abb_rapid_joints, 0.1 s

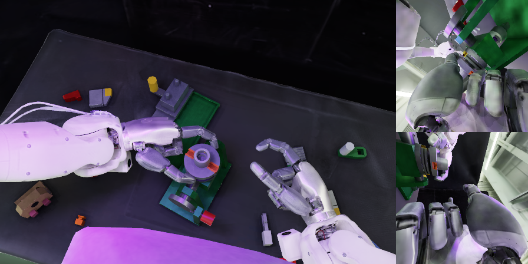R joints 64 -63 -8 113 -19 -26 22, 406 -58 204, 20 97 13, -83 10 54, 46, tips -49 -66 202, -45 -119 202, -21 -75 99, -2 -79 92, 15 -87 82. L joints 90 -49 -36 92 -56 -17 31, 392 53 144, -29 -82 -50, 94 -33 1, 68, tips -56 60 201, -57 144 201, -20 75 102, 0 77 96, 19 83 84. Camera 187 3 796, 38 9 -92, 24 -97 0
T_ROB_R: MoveAbsJ [64.0,-63.0,-8.1,112.8,-18.9,-25.5,22.0], vmax, fine, tool0;
T_ROB_R: g_MoveTo 45.9;
T_ROB_R: Set_thumb [-48.8,-65.6,201.5];
T_ROB_R: Set_index [-45.2,-119.4,201.7];
T_ROB_R: Set_middle [-21.0,-75.3,98.9];
T_ROB_R: Set_ring [-2.2,-78.8,92.5];
T_ROB_R: Set_little [14.7,-87.0,81.6];
T_ROB_L: MoveAbsJ [90.2,-49.5,-35.6,92.4,-56.5,-16.8,31.3], vmax, fine, tool0;
T_ROB_L: g_MoveTo 68.5;
T_ROB_L: Set_thumb [-56.0,59.9,200.5];
T_ROB_L: Set_index [-57.5,143.6,200.6];
T_ROB_L: Set_middle [-19.7,74.7,102.0];
T_ROB_L: Set_ring [0.4,76.6,95.6];
T_ROB_L: Set_little [18.7,83.1,84.4];

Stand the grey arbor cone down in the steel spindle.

T_ROB_R: g_MoveTo 48.2;
T_ROB_R: Set_thumb [-48.7,-65.7,201.5];
T_ROB_R: Set_index [-44.8,-118.5,201.5];
T_ROB_R: Set_little [14.7,-87.1,81.6];
T_ROB_L: g_MoveTo 31.3;
T_ROB_L: Set_thumb [-56.1,59.7,200.5];
T_ROB_L: Set_index [-57.3,143.4,200.6];
T_ROB_L: Set_middle [-19.8,74.8,101.9];
T_ROB_L: Set_ring [0.3,76.7,95.5];
